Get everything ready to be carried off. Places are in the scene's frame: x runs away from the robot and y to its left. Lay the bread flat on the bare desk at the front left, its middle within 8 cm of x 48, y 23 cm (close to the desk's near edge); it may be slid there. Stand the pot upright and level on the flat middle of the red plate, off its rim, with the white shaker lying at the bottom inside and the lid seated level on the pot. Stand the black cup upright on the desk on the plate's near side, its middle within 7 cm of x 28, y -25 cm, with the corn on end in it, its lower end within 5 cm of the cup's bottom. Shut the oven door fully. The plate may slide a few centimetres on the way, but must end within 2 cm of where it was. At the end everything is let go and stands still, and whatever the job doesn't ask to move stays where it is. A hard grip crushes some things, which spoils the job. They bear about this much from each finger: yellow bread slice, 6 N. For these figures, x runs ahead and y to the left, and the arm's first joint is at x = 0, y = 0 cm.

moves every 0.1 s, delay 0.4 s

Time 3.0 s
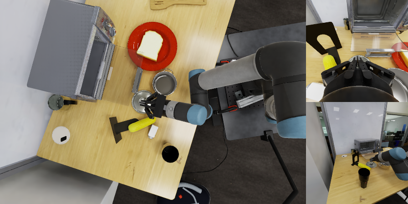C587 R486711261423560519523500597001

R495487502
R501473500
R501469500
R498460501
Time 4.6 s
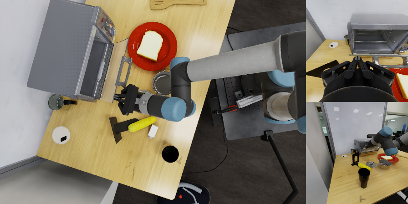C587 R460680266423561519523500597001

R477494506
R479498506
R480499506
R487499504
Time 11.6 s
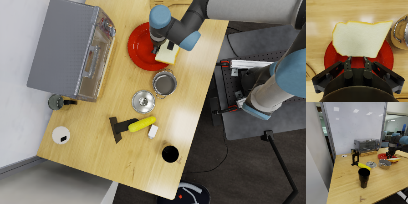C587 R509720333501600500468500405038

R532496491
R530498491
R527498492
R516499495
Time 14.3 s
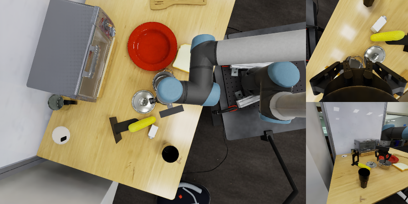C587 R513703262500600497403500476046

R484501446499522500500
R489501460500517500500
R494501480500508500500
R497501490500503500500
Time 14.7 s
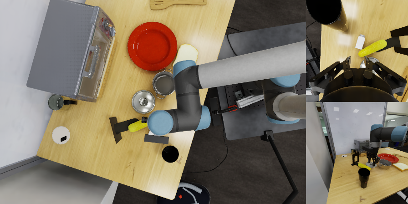C587 R505704237499600496401500515046

R500501498
hold
hold
hold
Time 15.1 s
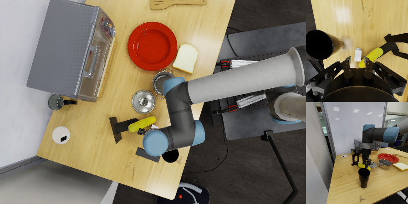C587 R501704224498600496406500534046

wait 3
R499513499500503499500
R498526499501506499500
R498536499501506499500
R499537500501504499500
R500534500
R500531500
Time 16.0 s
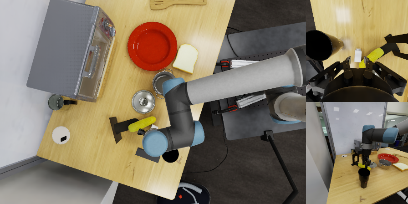C587 R501706224499600496406500535046

R501519500
R501509500
R502502500501500500460
R501501500501500500460
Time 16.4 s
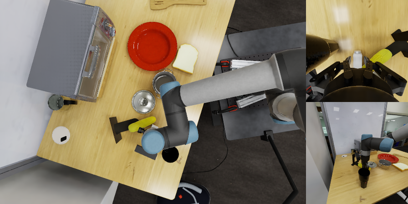C587 R500719223499600497408501540046

R501501501500500500460
R501501501500500500468
R501501501500500500468
R501501501501500500468
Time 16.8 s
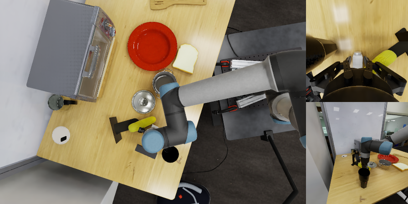C587 R500722223499600497408500540039

hold
hold
hold
hold
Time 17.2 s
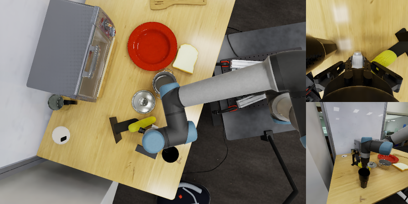C587 R500722223499600497408500540032

R501490501
R501479501
R501456504
R500441507
R506449532499497501490
R511469554499494501490
R516488572500492501490
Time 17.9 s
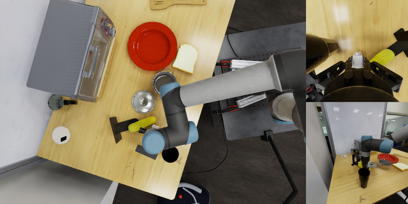C587 R501719223500600498408501540032

R516493572500493501490
R517496573500493501490
R517496573500493501490
R517496571500493501490
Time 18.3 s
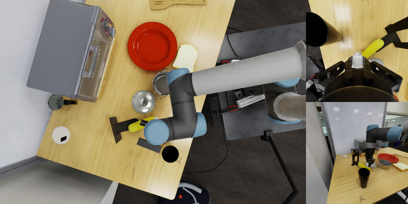C587 R504704236500600497406501535031

R516497568500494501490
R512497553500495501490
R509497539500497501490
R504497519
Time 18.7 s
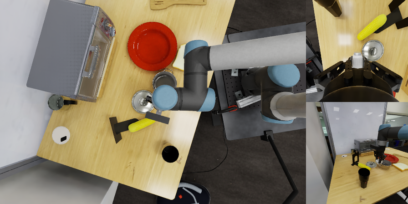C587 R510703263500600497404501527031

R501498509
R499498500
R499498500
R499498500
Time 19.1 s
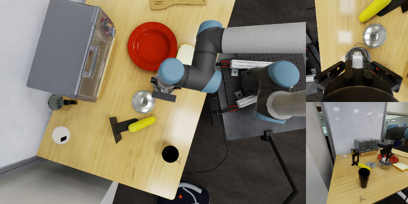C587 R515703281500600497402501521031

R499498500
R499498500
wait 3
R499509501
R499518502
R500532502
R500539501
R501538500
R501532500
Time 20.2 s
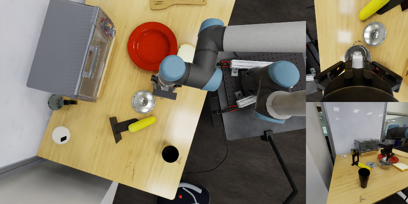C587 R515704282499600497402500521031

R502522500
R501517500
R501509500
R501506500
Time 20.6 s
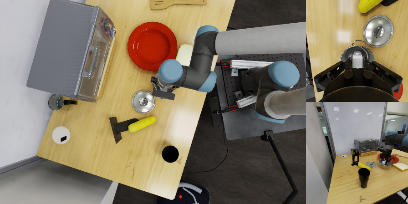C587 R515716283499600497402500521031

R502503500500500499514
R502503500500500499512
R502502500500500499512
R501502500500500499507
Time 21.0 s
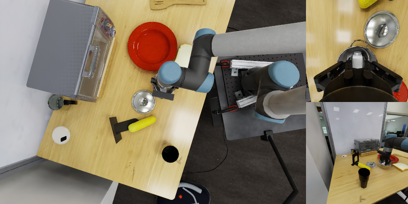C587 R514720283499600497402500521031

R501502500
hold
hold
hold
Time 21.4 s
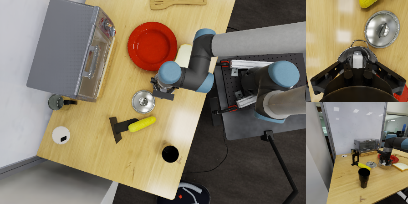C587 R515721283499600497402500521043

R500488500
R500477500
R492458503500501499493
R484449507500501498493
R469464515500504495494
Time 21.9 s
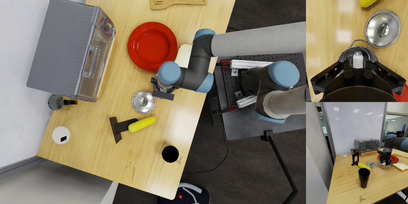C587 R515721283500600497402501521043

R460488520501505492500
R468515516501504494500
R483523508501502497500
R497528502
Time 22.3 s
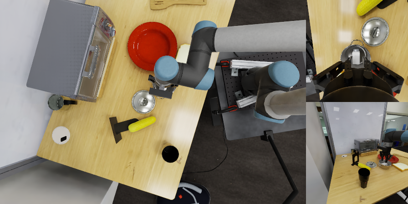C587 R511708284503600497403503522036

R498526501
R500517500500500500464
R500508500500500500464
R501501500500500500464
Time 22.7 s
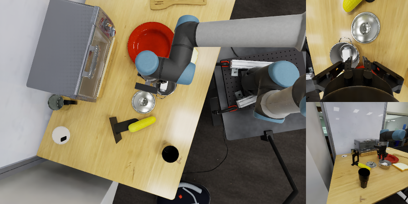C587 R502712289509600498404509526036

R501501500500500500480
R500501500500500500494
R500500500500500500494
R500500500500500500494
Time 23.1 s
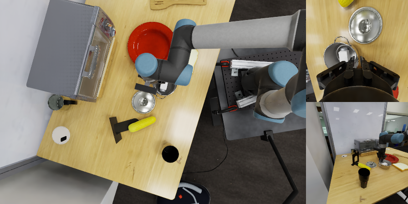C587 R502717289509600498404509527013

hold
R500489500
R500478500
R495466517
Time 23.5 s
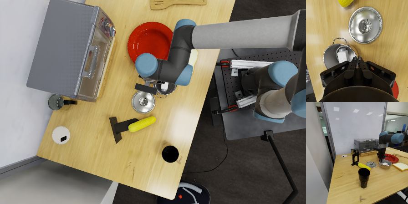C587 R502717289509600498404509527006

R489462534
R482473557
R478487567
R476498575
R476498575
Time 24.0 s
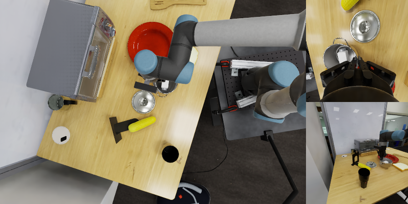C587 R501710292510599498404510526006

R478500572
R479501570
R485511548
R491519528
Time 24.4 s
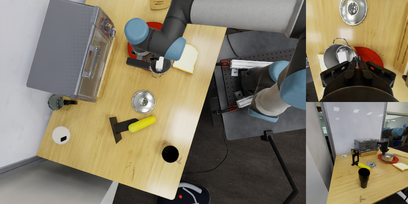C587 R494705315509600498404510526006

R497516508
R499506504
hold
hold
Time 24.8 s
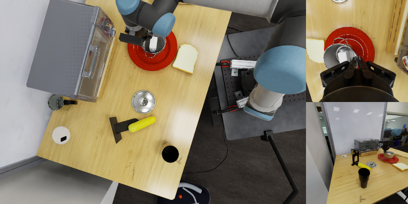C587 R487708337509600498404510526006

R499507498
R498515495
R498518496
R499515497
R499508499
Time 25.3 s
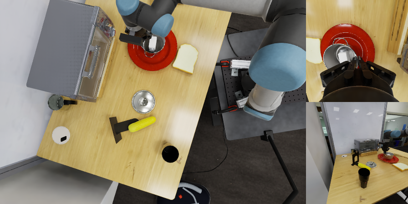C587 R487711338509600498404510526006

R500504498
R500501499499500500522
R500501499499500500522
R499500499500500500522
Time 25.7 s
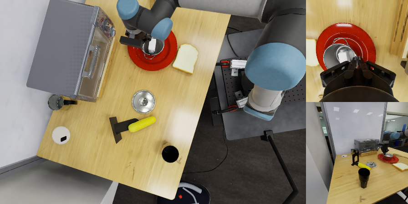C587 R486716337509600498404509527006

R499500499500500500512
hold
hold
hold
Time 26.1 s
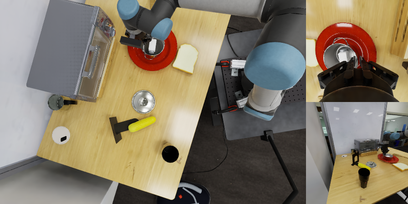C587 R486716337509600497404510527022

hold
R500488500
R500475500
R501461484501502501487
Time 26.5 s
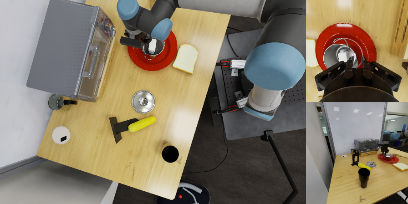C587 R486716337509600497404510526028

R502455468501504502487
R504472443501507503488
R505492429501509503500
R507508419501510503500
R506507419501511503500
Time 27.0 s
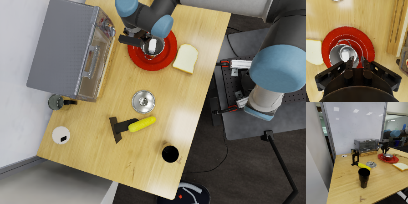C587 R486708334509600497404509528022

R507507419501511503500
R506507419501511503500
R507507421501510503500
R507507423501510503500
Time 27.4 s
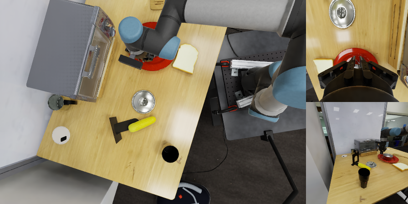C587 R488705309505600498408506538015

R506506439501508502500
R504504455501506501500
R502502479
R502500491
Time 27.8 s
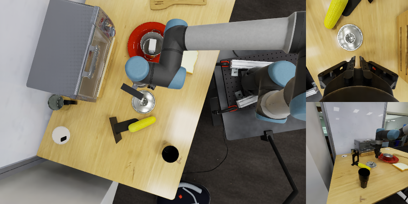C587 R490708280502600499414502551015

hold
hold
hold
hold
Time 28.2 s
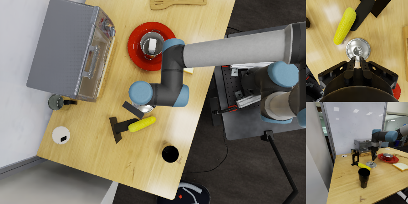C587 R491710266501600500417501556015

R497510496500499501500
R493520492500498501500
R493526491
R495523493
R498520497
R500519498
R501513499
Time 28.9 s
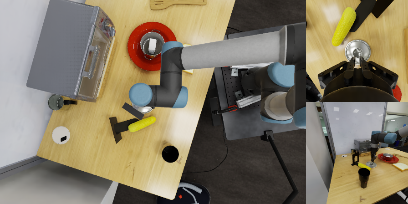C587 R490714264500600500417500555015

R501507499
R501502500500499499485
R501502500500499499485
R500502500500499499485
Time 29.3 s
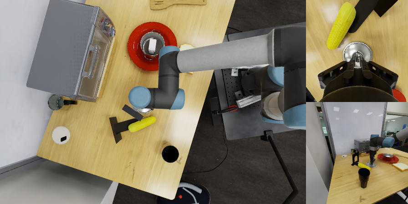C587 R489720263499600500416500555015

hold
hold
R501502500
R501502500
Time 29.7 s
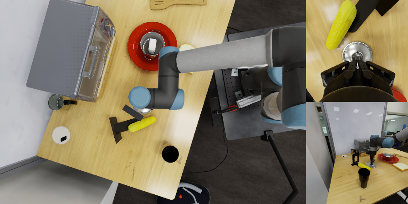C587 R489721263500600500416500554003

R501502500
R501502500
R501502500
R501502500
R501502500
R501502500
R501502500
R501502500
R501492500
R501481500
R502462509
R503450518500499501497
R506458542500496501497
R508475559500493501497
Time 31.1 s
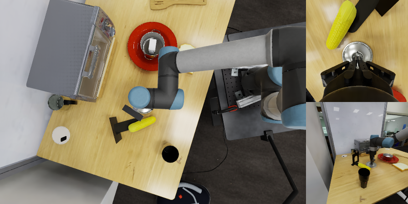C587 R489721263500600500416500554003

R510488572500492500497
R511490572500492500497
R512491572500493500497
R512491572500493501497
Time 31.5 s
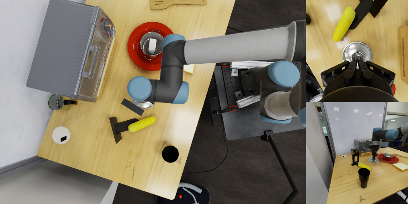C587 R491706272500600500414500552003

R512491572500493501497
R512491572500492501497
R512492569500493500497
R511491566500493500497
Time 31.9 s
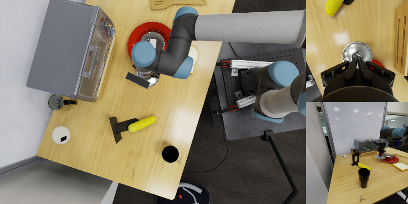C587 R494703298501600500410501543003

R508498548500495500497
R505507531500497501497
R502508512
R501503505
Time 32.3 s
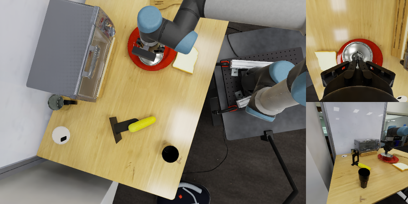C587 R498702321500600500406500535003

R500499501
hold
R499503502
R499507502
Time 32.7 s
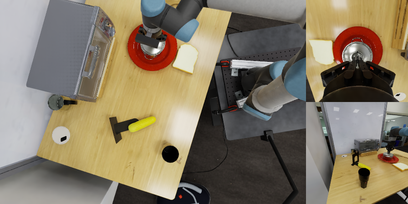C587 R500703334500600500405500531003

R499510502
R500510501
R500506500
R501503500
R501501500500500499514
R500501500500500500508
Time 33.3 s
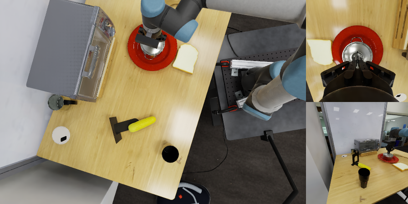C587 R500705334500600500405500531003

R500500500500500500508
hold
hold
hold
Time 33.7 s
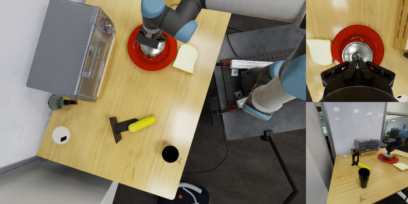C587 R500706335500600500405500531008

hold
R500488501
R500476501
R524476500499498500540
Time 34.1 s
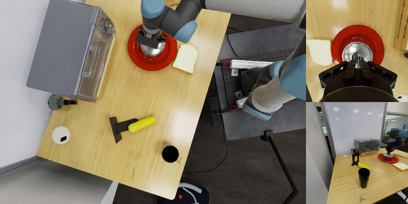C587 R500706334500600499405500531011

R548484500498496501540
R571497500496495501540
R574503501495495502532
R575508500495495501520
R572508500496495502508
